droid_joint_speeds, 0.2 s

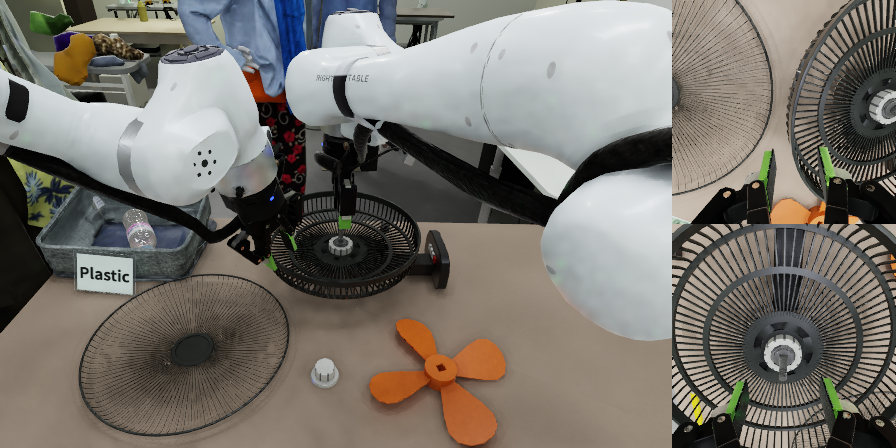R joints 54 36 -27 -70 17 105 111, 610 -10 147, 0 0 -100, -99 -12 0, 69. L joints -27 -3 -2 -129 -4 143 -76, 490 92 145, 21 -18 -96, 73 -62 28, 43. Camera -50 3 570, 83 0 -56, 1 -100 2

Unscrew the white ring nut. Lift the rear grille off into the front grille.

[0.08, 0.06, -0.06, -0.21, 0.07, 0.24, 0.60, 0.22, 0.00, 0.22, -0.02, -0.01, 0.00, 0.24, -0.01, 0.51]
